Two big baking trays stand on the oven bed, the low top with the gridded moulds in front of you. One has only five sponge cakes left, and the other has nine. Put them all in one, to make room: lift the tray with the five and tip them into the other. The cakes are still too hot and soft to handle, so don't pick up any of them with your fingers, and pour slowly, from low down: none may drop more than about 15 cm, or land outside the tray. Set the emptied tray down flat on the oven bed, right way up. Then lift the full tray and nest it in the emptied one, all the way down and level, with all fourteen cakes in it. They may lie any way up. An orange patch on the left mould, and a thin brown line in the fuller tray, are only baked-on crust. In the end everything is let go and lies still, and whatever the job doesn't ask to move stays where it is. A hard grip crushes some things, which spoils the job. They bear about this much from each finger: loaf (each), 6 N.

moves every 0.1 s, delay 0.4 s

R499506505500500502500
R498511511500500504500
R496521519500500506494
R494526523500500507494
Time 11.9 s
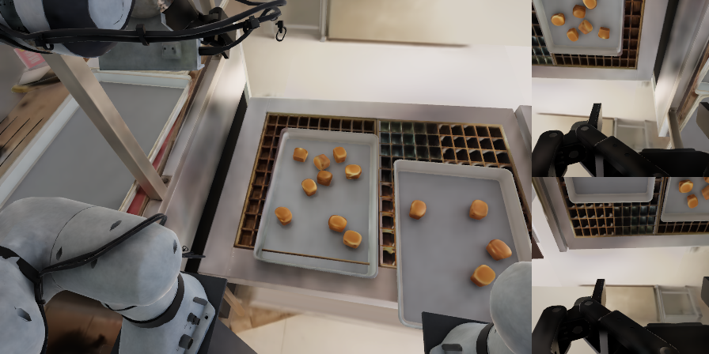C555 R613577346510586550402501519087e566537202 L464582374511589545401504516088e417536232

R494525520500500507500
R493525517498500507495
R491527515497500507495
R490530517497499507500
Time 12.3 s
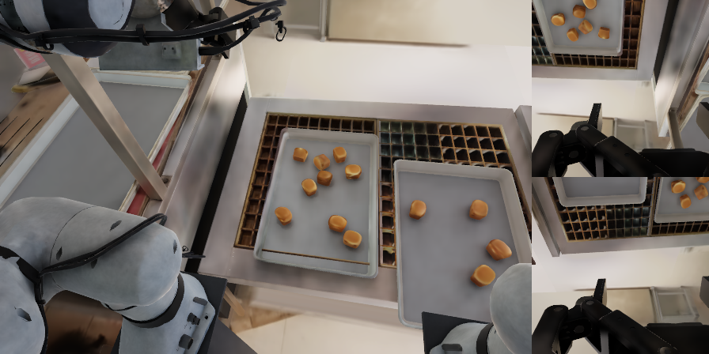C555 R611585352504587550402494519081e569532207 L464582374511589545401504516088e417536232

R495518512499500504500
R494519508498499503494
R491524507496499504494
R488535512494499505500
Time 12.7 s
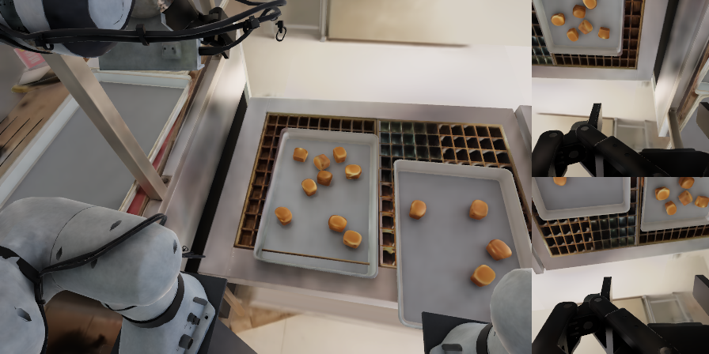C555 R607598360495589546403484520076e576524216 L464582374511589545401504516088e417536232

R495521511497500503500
R493518507497499503494
R490523504496499503494
R488535508494499504500
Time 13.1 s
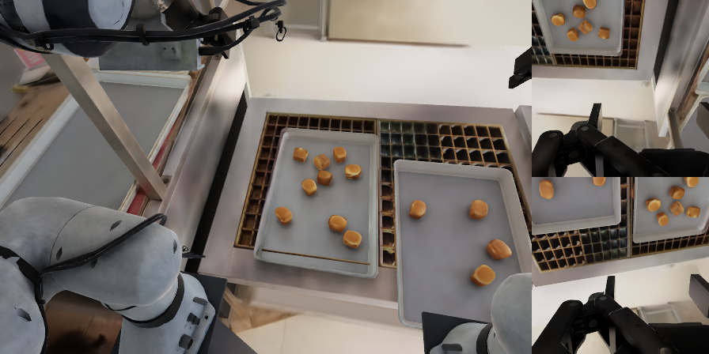C555 R604608363490591540404480520070e580519224 L464582374511589545401504516088e417536232

R494522509497500502500
R494519506497499502495
R491523502496498502495
R488536504494498502500
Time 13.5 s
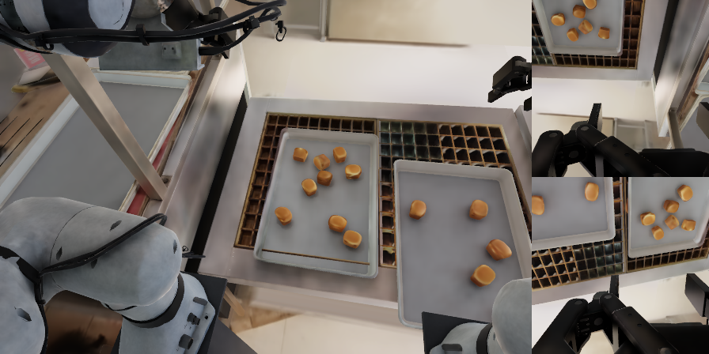C555 R600619365486593534405478520064e584515235 L464582374511589545401504516088e417536232

R494523507497499501500
R494520505497499501494
R492524502495499501494
R489537502494499501500
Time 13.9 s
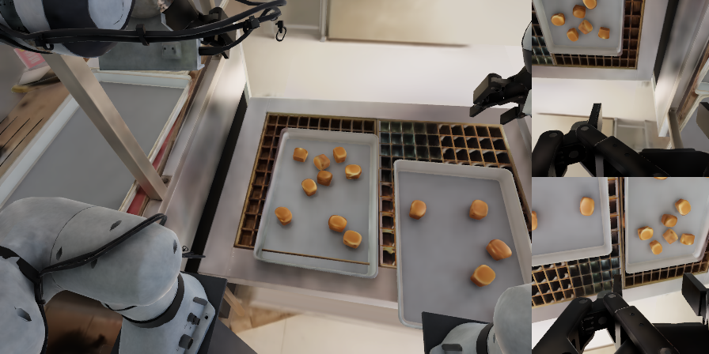C555 R596630366483595528405477520059e586512246 L464582374511589545401504516088e417536232

R494523506497499500500
R495520503497499500494
R493524500496499500494
R490537501494499499500
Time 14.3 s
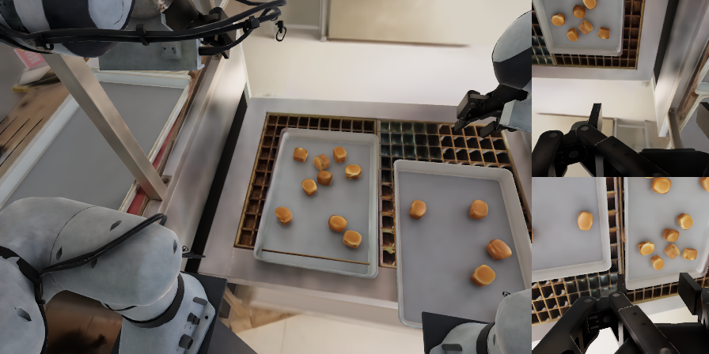C555 R593641367482596521405478520053e586510258 L464582374511589545401504516088e417536232

R495524505497500499500
R495520504498499499495
R494524500497499500495
R491538499495499498500
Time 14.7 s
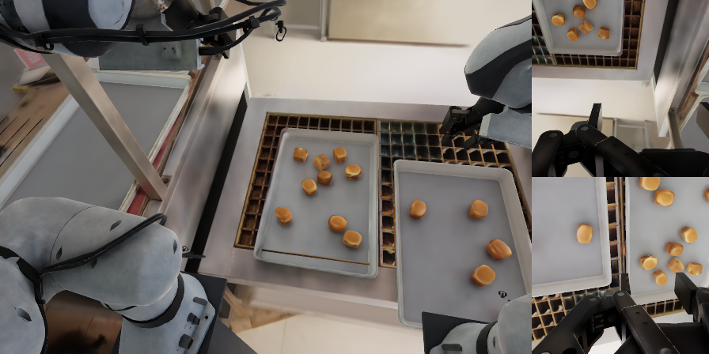C555 R590652367483597515404480520046e585511271 L464582374511589545401504516088e417536232

R495525504497499498500
R495520503498500499494
R495524499498500499494
R493537498496499497500
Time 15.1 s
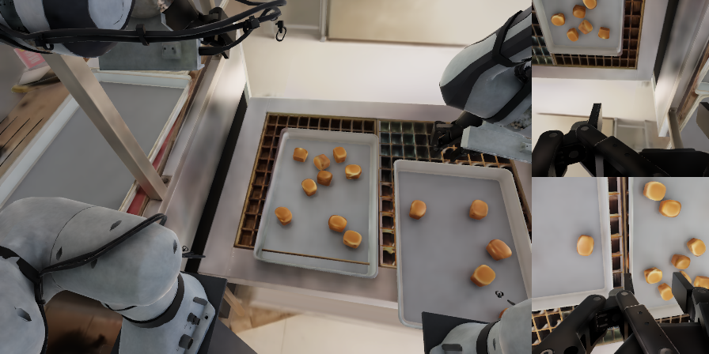C555 R587663367484598509403483519041e583513283 L464582374511589545401504516088e417536232

R495526502498500498500
R496521503499500499494
R497524500499500498494
R496538498497500496500
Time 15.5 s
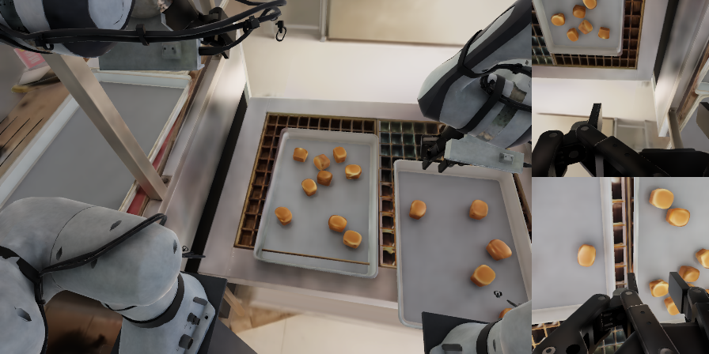C555 R585674366487599505403486519035e579518295 L464582374511589545401504516088e417536232

R496526502498500497500
R497521503499500498500
R498524500499500498500
R497539497499500496500
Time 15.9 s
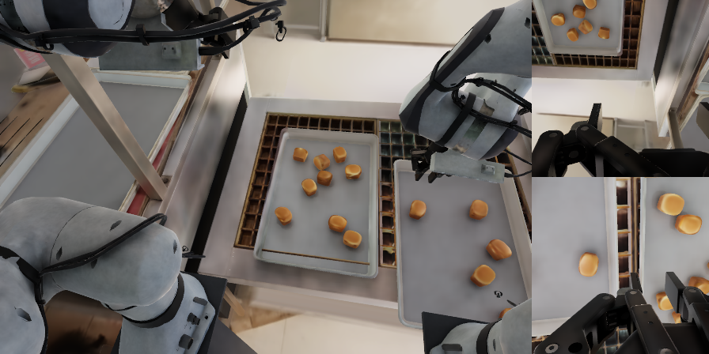C555 R583684366490599502402490519029e577523305 L464582374511589545401504516088e417536232

R498528501500500497500
R498522502500500498500
R499523501499500498500
R499538498499500496500
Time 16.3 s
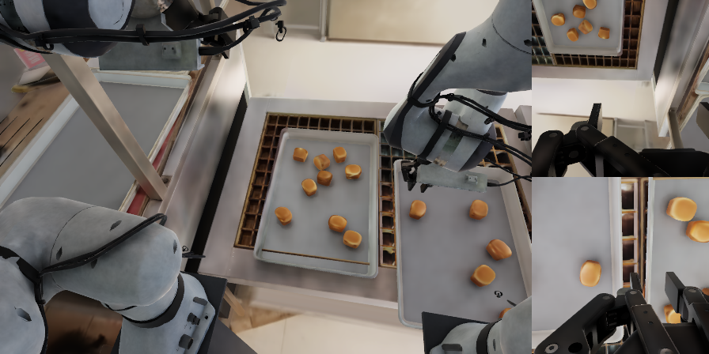C555 R582697365495600500402495519029e574531316 L464582374511589545401504516088e417536232

R499528500500501496500
R499523501500501497500
R500524501500500497500
R502537499499500495500
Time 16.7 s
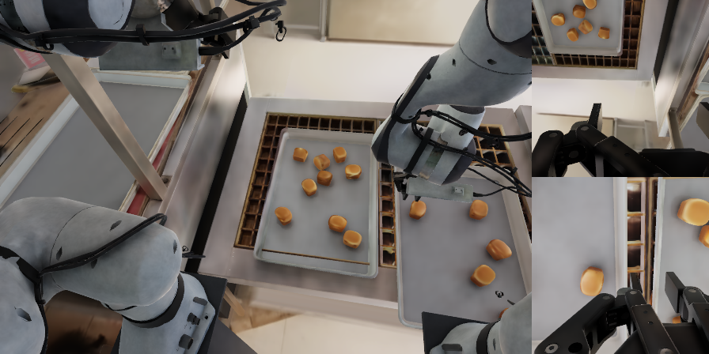C555 R582707365498600499402499519029e572539323 L464582374511589545401504516088e417536232

R501528500500500496500
R499522502500500497500
R502524501499501496500
R505537498499500495500
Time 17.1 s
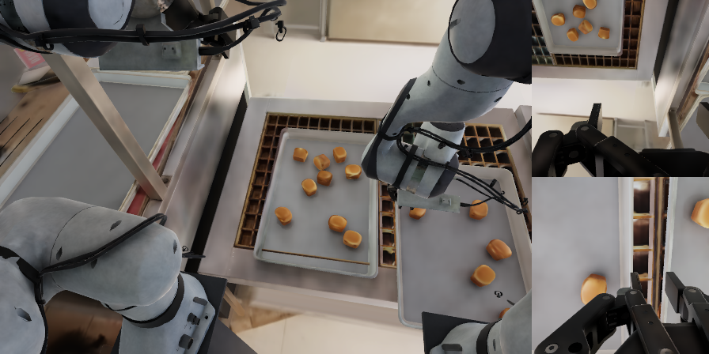C555 R582719364504600498402504519029e569550330 L464582374511589545401504516088e417536232

R502528500500500496500e487528508
R502519501500501497500
R504515501499500498500
R503521501499500497500
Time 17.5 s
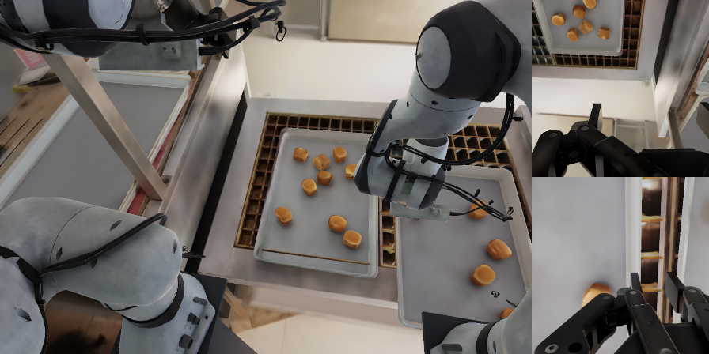C555 R582730363509600497402510519029e565561335 L464582374511589545401504516088e417536232

R502520499500500497500
R502513501
R502509501500500499500
R503508501
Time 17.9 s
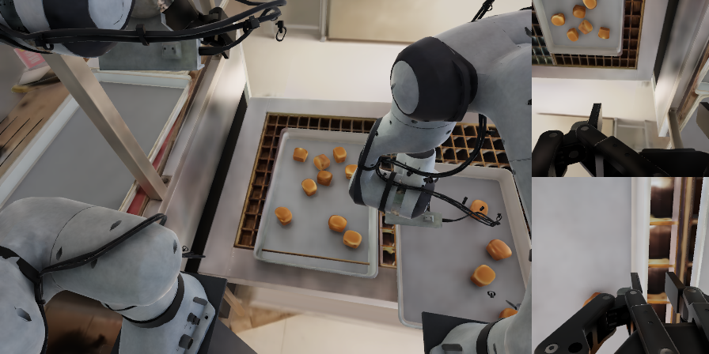C555 R583738363513599496403513519029e560570337 L464582374511589545401504516088e417536232

R502509500500500498500
R502508500
R501508501
R502507501500501499500
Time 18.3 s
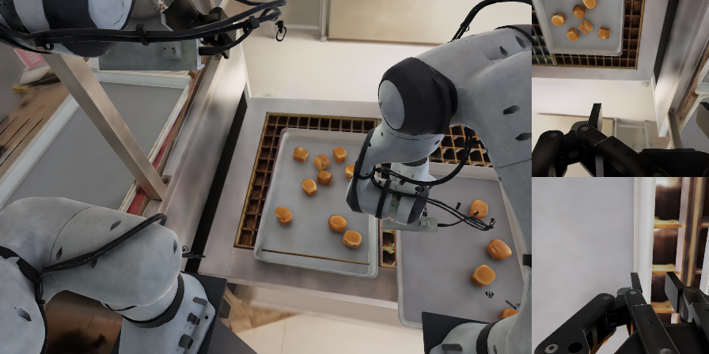C555 R584742363515599497403515519029e558576338 L464582374511589545401504516088e417536232

R502505501
R501502500
hold
hold
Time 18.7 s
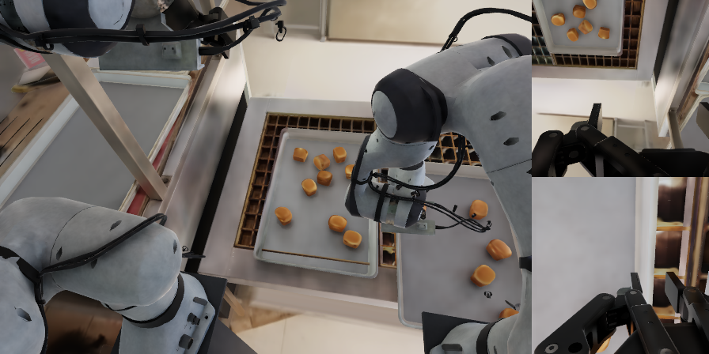C555 R584745363516599496403517519029e556579338 L464582374511589545401504516088e417536232

hold
hold
hold
R500503500
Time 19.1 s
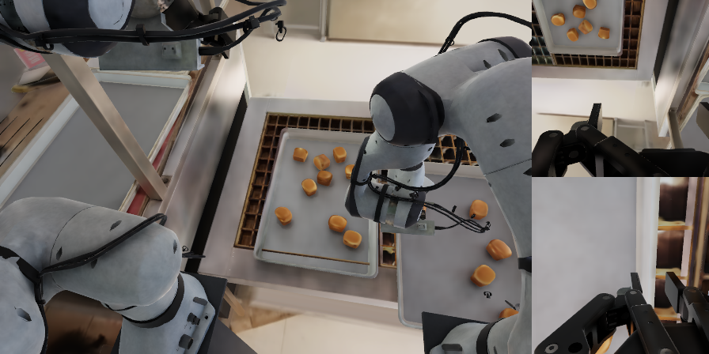C555 R584746363517599496403517519029e556581338 L464582374511589545401504516088e417536232

R500507501
R501513501
R501518501
R502520500
R502518501
R502514501
R502511501
R501509501
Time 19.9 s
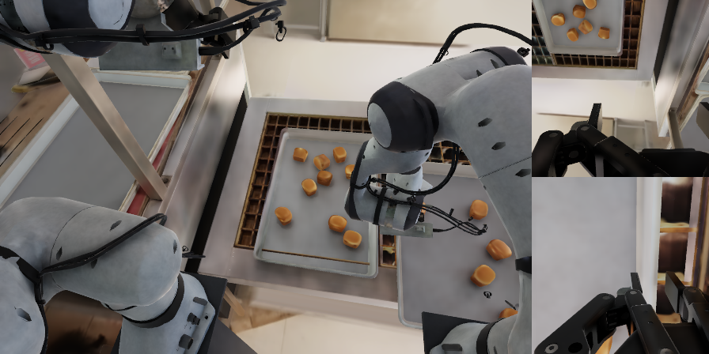C555 R585752363517598496403517519029e556586339 L464582374511589545401504516088e417536232

R501509500
R501509500
R501506500
R501506501
